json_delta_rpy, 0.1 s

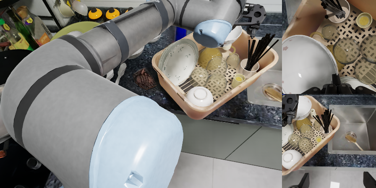R 369 -307 428, 50 2 -87, 3 -100 0, 88. L 632 -114 227, 33 -6 -94, -94 10 -34, 2. Camera 52 -4 761, 49 21 -85, 21 -97 -12

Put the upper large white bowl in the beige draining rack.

{"left": {"position": {"x": -0.3, "y": 0.3, "z": -11.2}, "grip": 0.00}}
